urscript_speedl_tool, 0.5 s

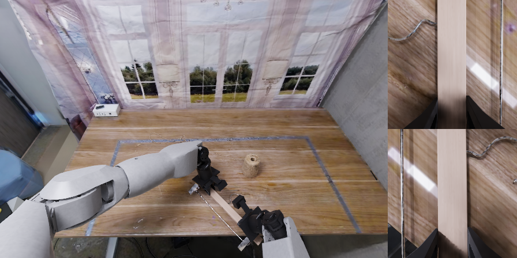R 190 794 241, -27 91 32, 77 1 64, 29. L 75 797 372, 27 91 -32, -76 0 -65, 29. Base. Camera 814, 0 73 68, 100 0 0

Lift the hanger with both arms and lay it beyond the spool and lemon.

speedl(in_tool([0.104, 0.040, -0.147, 0.08, -0.03, -0.12]), a=5) # right
rq_move(202) # right
speedl(in_tool([0.046, -0.016, -0.168, 0.06, 0.01, -0.15]), a=5) # left
rq_move(203) # left
set_base([0.000, 0.000, 0.000])
